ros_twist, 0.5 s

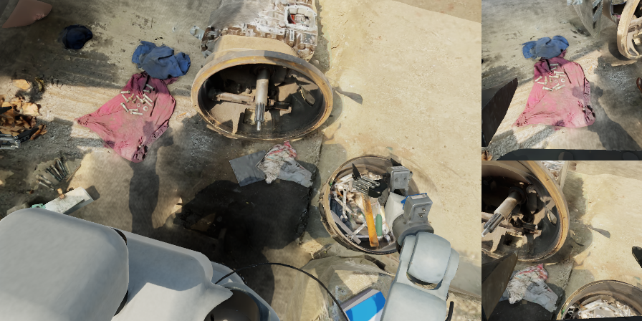R 427 -469 536, 75 28 -60, 38 -93 4, 101. L 295 461 545, 75 -29 -59, -36 -93 0, 101. Camera 138 -189 1389, 23 6 -97, 27 -96 0

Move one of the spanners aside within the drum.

right_twist: {linear: {x: -0.042, y: -0.240, z: -0.262}, angular: {x: -0.20, y: 0.28, z: -0.23}}
right_gripper: {position: 0.101}
left_twist: {linear: {x: 0.000, y: 0.000, z: 0.000}, angular: {x: 0.00, y: 0.00, z: 0.00}}
left_gripper: {position: 0.101}
